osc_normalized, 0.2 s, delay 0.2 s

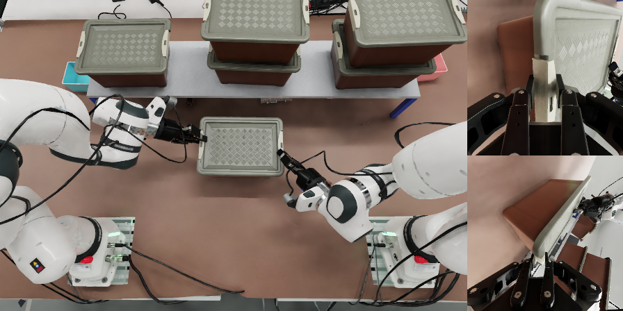R 270 -115 130, 78 51 -36, 1 57 82, 26. L 327 166 126, -2 -77 -64, -2 -64 77, 27. Camera -43 32 1036, 32 2 -95, 0 -100 -3

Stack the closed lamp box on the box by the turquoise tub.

[-0.002, 0.006, 0.074, -0.027, 0.003, -0.002, 0.99, -0.003, -0.007, 0.073, 0.021, -0.004, 0.000, 1.00]
